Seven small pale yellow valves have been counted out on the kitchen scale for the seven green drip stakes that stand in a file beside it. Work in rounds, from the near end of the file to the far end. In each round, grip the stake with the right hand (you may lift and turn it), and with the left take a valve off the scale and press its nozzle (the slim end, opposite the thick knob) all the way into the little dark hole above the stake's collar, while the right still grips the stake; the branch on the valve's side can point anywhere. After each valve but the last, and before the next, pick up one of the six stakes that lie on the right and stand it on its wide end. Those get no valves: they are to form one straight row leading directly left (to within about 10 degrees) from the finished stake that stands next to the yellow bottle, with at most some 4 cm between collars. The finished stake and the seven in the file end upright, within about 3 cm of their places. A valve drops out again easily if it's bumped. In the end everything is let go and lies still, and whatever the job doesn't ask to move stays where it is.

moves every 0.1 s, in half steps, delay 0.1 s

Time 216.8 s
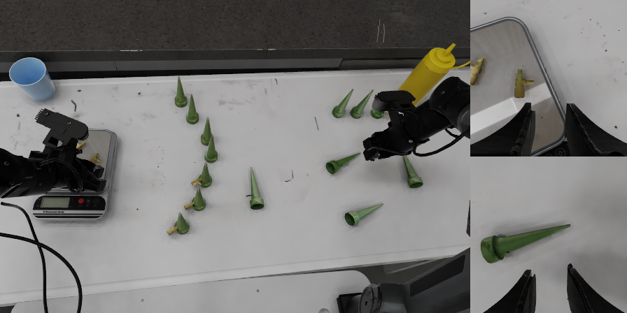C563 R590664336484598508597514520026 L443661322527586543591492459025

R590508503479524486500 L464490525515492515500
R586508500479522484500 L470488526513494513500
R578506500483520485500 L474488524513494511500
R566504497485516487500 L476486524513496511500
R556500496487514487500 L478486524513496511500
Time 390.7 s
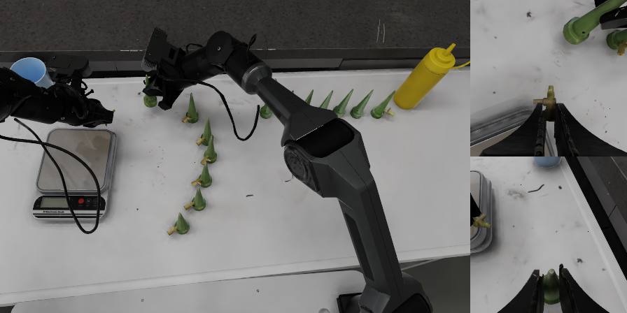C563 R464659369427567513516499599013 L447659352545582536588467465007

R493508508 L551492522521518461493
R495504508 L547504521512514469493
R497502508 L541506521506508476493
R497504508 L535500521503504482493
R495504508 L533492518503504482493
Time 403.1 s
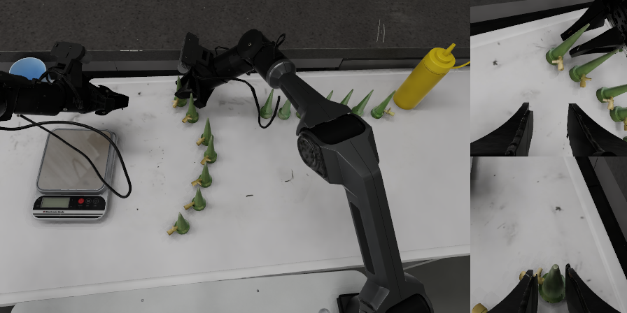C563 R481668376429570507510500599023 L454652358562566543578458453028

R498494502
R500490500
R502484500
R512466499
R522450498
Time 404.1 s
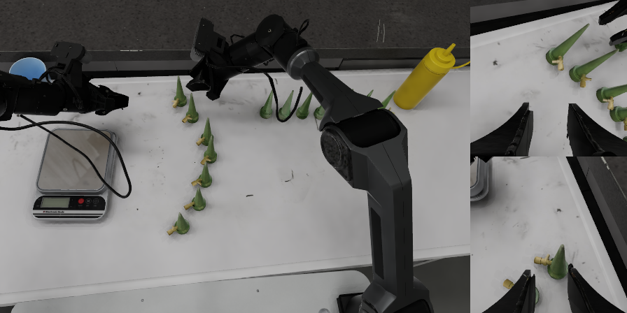C563 R489653372430570511515500599029 L454652358562566543578458453028

R562406444504524498511
R560428444504524498513
R558448448502524498508
R553470458500522498500
R555488456498522496500
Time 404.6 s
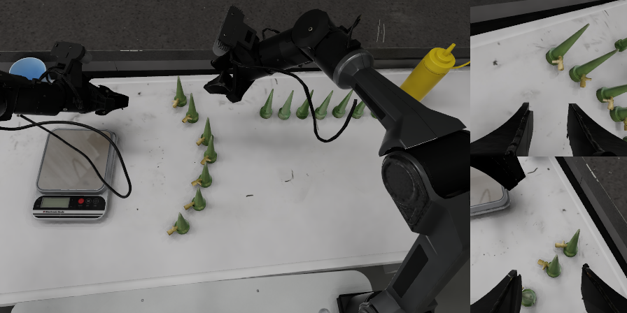C563 R500633358432570521527497596049 L454652358562566543578458453028

R560500452498522494500
R560508452496524494500
R562512452496524494500
R562514452498524496500
R564518452498524496500
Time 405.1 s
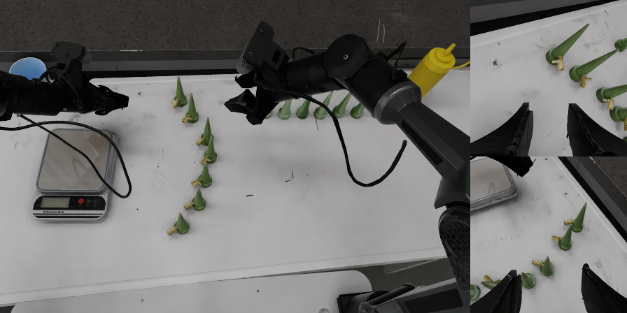C563 R510628345436571529539497592049 L454652358562566543578458453028

R564522452500526496500
R564526452500526496500
R561528456500526494500
R559544460496524494500
R559560464493524491500
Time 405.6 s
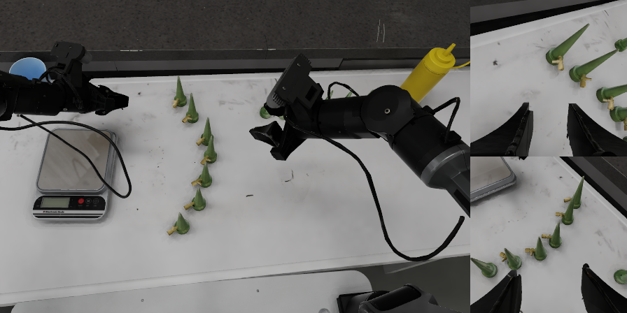C563 R521627330441570539552496586049 L454652358562566543578458453028

R554568470491522491500
R552574474489520491500
R546574479489518491500
R541572487489516489500
R535564492489516489500
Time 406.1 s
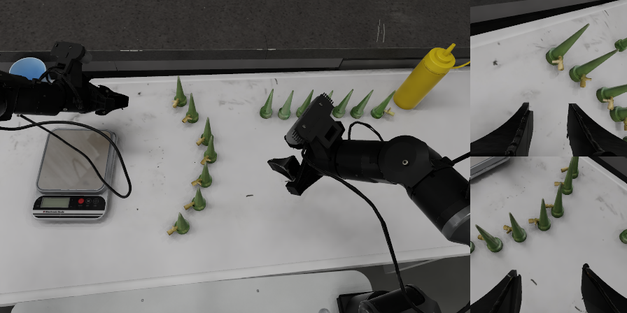C563 R530635319446573543561498580049 L454652358562566543578458453028

R530556498491514491500
R528552502491510491500
R524548504491508491500
R522546506493508491500
R520544505493508491500
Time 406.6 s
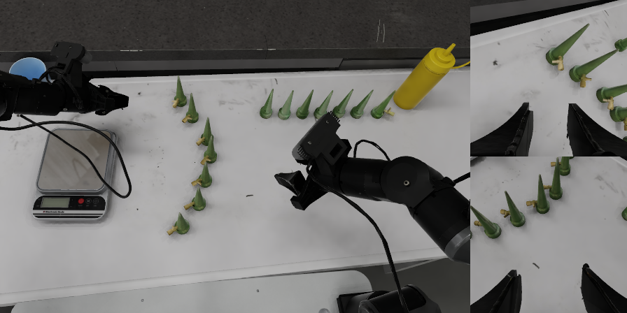C563 R534640315449575543565500576049 L454652358562566543578458453028

R520544507493508491500
R520542507491508491500
R520542507491506491500
R517538509493506491500
R515536511493504491500
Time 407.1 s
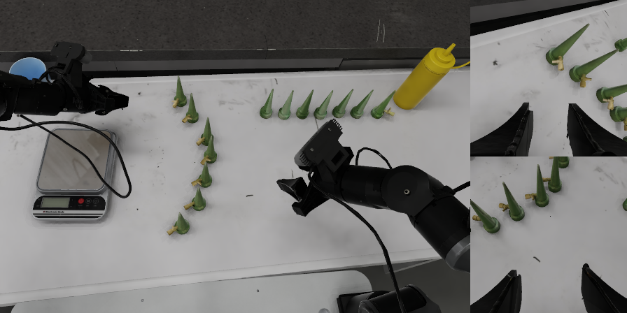C563 R535642313451575544567501574049 L454652358562566543578458453028

R513534515493504491500
R513532515493504491500
R513532515495504492500
R513532515493504491500
R511532513493502491500
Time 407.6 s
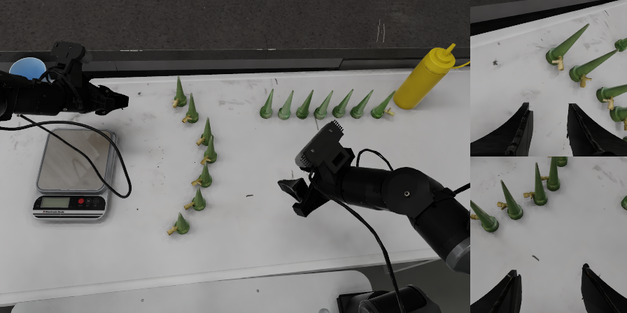C563 R536642314452576544567500574049 L454652358562566543578458453028

R507526509492502493500
R504514504
R502506502
hold
hold
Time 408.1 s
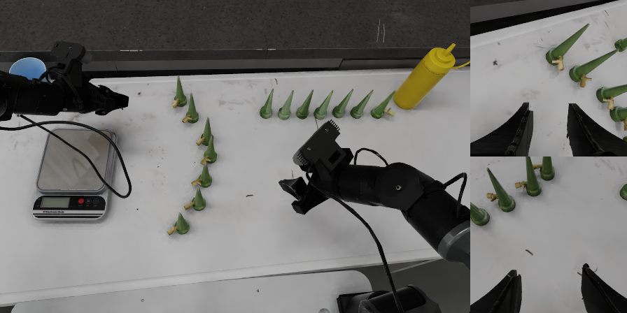C563 R537646315455579542568500573049 L454652358562566543578458453028

hold
hold
hold
hold
hold
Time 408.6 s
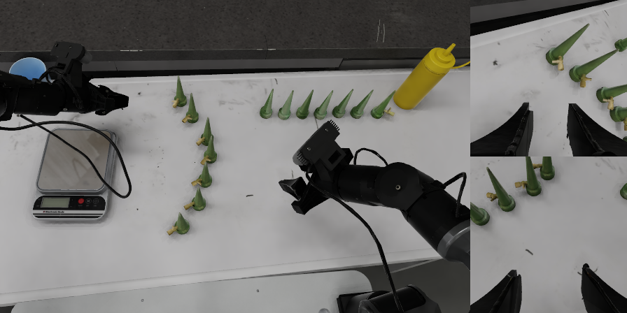C563 R537646315455579542568500573049 L454652358562566543578458453028

hold
hold
hold
hold
hold
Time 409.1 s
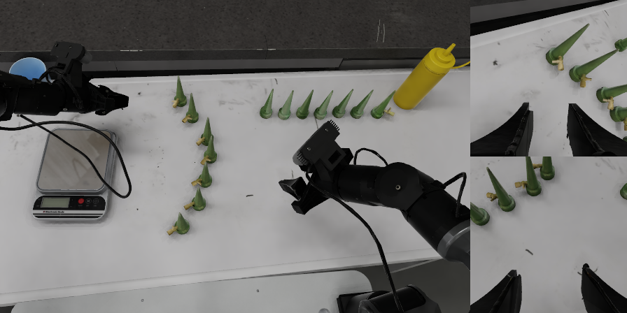C563 R537646315455579542568500573049 L454652358562566543578458453028

hold
hold
hold
hold
hold
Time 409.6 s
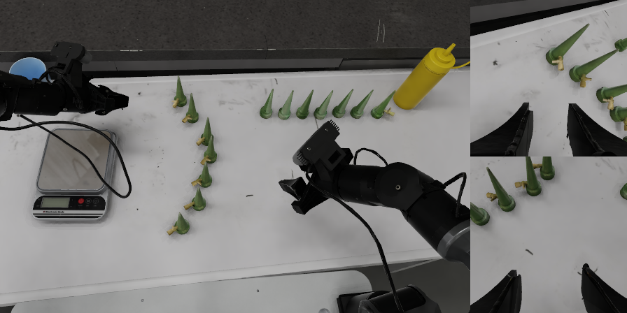C563 R537646315455579542568500573049 L454652358562566543578458453028

done
